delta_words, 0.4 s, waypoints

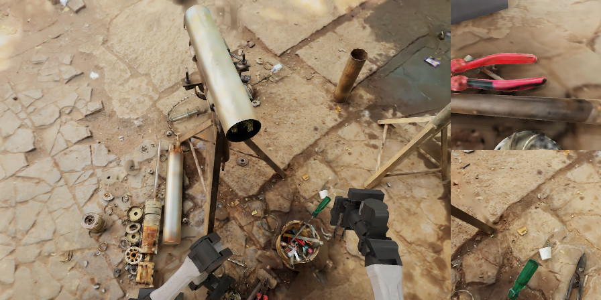R 399 972 267, 3 67 74, 100 2 -6, 73. L 21 1368 28, 71 47 -52, -59 0 -81, 74. Camera 1387, 1 89 46, 100 -1 0

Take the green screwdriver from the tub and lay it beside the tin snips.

R right 0 tipaway 0 L right 2 up 63 away 5 tipaway 2 tipleft 3 close 1
